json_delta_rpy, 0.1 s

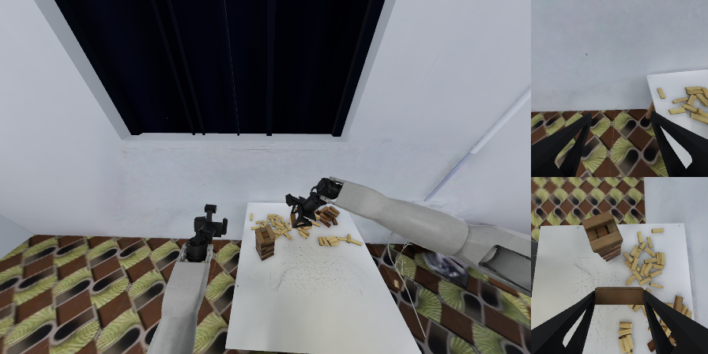R 564 -65 217, 0 50 -87, 100 -2 -1, 69. L 581 303 187, 89 8 -46, 1 -99 -15, 89. Base. Camera 154 61 769, 79 1 -61, 1 -100 0

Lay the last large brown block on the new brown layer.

{"right": {"position": {"x": -8.8, "y": 25.2, "z": 5.8}, "rotation": {"roll": 0.1, "pitch": 0.0, "yaw": 4.6}, "grip": 0.31}}
